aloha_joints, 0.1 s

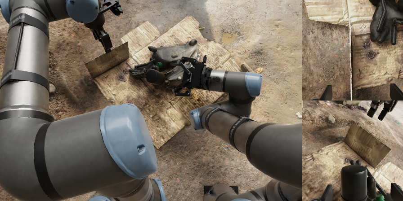R joints -73 -115 -132 27 138 -50, 490 1 208, 28 86 -43, 95 -16 28, 88. L joints -74 -112 -81 -89 92 70, 599 262 245, -20 -3 -98, -79 -58 18, 87. Camera 180 61 924, 28 1 -96, 2 -100 -1
[-1.287, -1.962, -1.408, -1.546, 1.602, 1.220, 0.99, -1.269, -2.009, -2.309, 0.476, 2.404, -0.874, 1.00]

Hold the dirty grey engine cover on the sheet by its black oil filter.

[-1.280, -1.903, -1.362, -1.651, 1.604, 1.227, 1.00, -1.372, -1.882, -2.324, 0.281, 2.481, -0.981, 1.00]
